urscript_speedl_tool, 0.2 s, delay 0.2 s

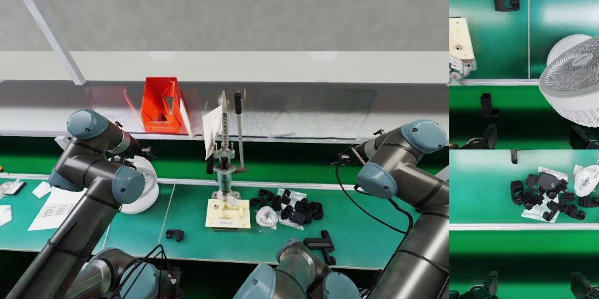R 438 538 455, 1 87 49, -100 -1 5, 88. L -327 535 496, 3 89 46, -100 0 7, 88. Camera 963, -1 71 71, 100 2 0

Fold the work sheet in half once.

speedl(in_tool([0.000, 0.000, 0.000, 0.00, 0.00, 0.00]), a=5) # right
rq_move(0) # right
speedl(in_tool([-0.020, 0.050, 0.006, -0.05, 0.06, 0.20]), a=5) # left
rq_move(0) # left
